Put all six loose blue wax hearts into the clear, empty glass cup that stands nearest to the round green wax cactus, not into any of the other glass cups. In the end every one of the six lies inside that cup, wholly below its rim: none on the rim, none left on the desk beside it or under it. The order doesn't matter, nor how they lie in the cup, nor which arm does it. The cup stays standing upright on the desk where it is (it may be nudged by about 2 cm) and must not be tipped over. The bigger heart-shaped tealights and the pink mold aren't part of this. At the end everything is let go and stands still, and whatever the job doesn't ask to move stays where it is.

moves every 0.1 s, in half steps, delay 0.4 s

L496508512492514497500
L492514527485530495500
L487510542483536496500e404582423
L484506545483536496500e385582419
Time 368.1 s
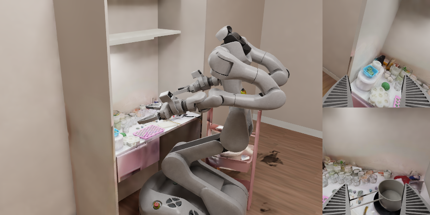C520 R522656763415539535538502592119e663612682 L473651647415535539529468590118e629611595

L485510543481538497500
L483510544481536497500
L483514544479536496500
L483514544477536496500e335528435
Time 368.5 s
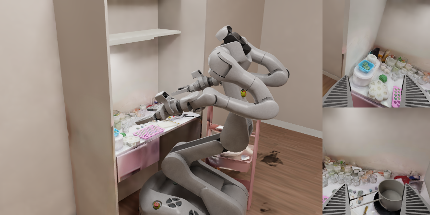C520 R522656763415539535538502592119e663612682 L472655650425543550543475587118e616623585

L479514539476534499500e334504436
L477518533474534500500
L481520538473534498500
L476522531471530499500e327410436
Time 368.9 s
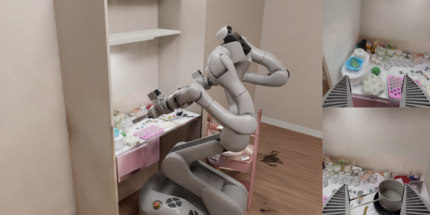C520 R522656763415539535538502592119e663612682 L470658659441553561563484576118e589634573

L471524529470528499500
L468518533470530499500
L464514534470528499500e334390511
L455512533468526502500
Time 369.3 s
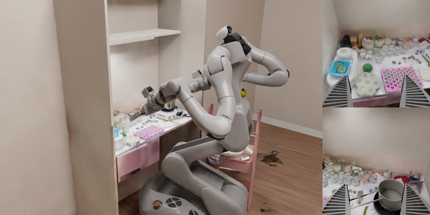C520 R522656763415539535538502592119e663612682 L468663668458564564579493561118e557628561

L444504538469522504500
L442496543469522504500e349392581
L437492543469518504500e358384597
L438490545471516503500e372380606
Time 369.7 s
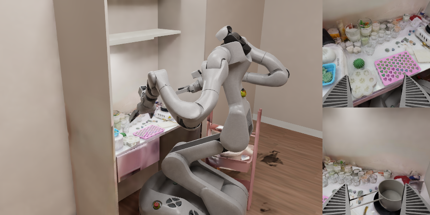C520 R522656763415539535538502592119e663612682 L468671677475579556591499542118e525610560

L439486542474512504500e394390606
L440478544480508504500e417404599
L444470542487506505500e443424584
L461474537493504503500
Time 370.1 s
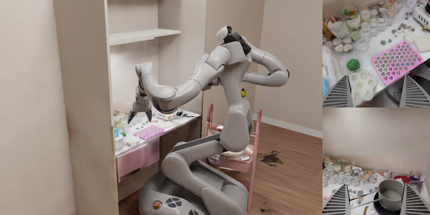C520 R522656763415539535538502592119e663612682 L466678684486589543596502529118e501594573

L482486529494502500500
L492500516493502499500
L494500511493502499500
L493502509493502499500e488466533
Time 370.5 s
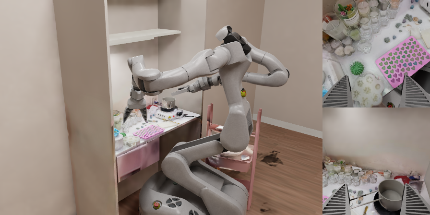C520 R522656763415539535538502592119e663612682 L459678689488594531597505522118e486579589

L491500510493502499500e488464535
L489492520497502499500
L493494516
L496498506
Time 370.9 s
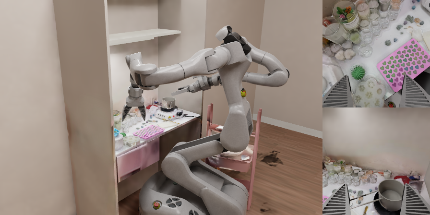C520 R522656763415539535538502592119e663612682 L457678693490596527598505521118e483576597

Le500482504
Le500482504
L495494504
L497496503
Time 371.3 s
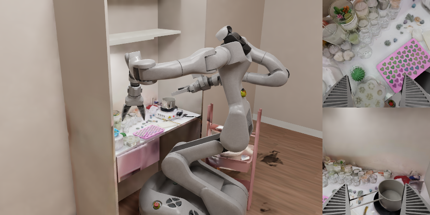C520 R522656763415539535538502592119e663612682 L457679694491597524598504520118e481571602

hold
hold
hold
hold
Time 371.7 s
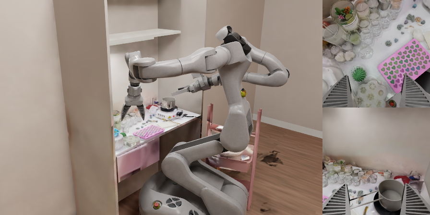C520 R522656763415539535538502592119e663612682 L456678694491597524598504519118e481569603

hold
hold
L505504513498508501460
L509508529496516500460
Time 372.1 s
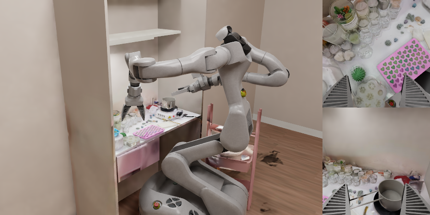C520 R522656763415539535538502592119e663612682 L456679694491597524598504520118e481569603

L516512545491524499460
L518514551489530500460e493458585
L522514558489534500460e501446597
L510502573494536502479
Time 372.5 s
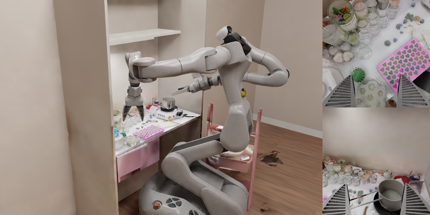C520 R522656763415539535538502592119e663612682 L457679696492597523599504516089e481568605

L512506577494536502500
L519514572492536501500
L520520572492536501500e530482611
L520522570492536501500
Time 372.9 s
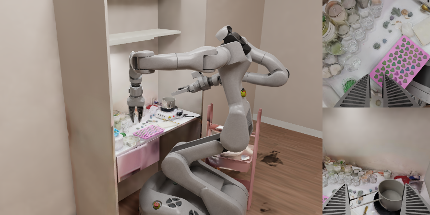C520 R522656763415539535538502592119e663612682 L461684704498599517600503496027e480563621

L509508548494524502500
L512512540496520500500
L509520533494520500500
L512522536496522500500
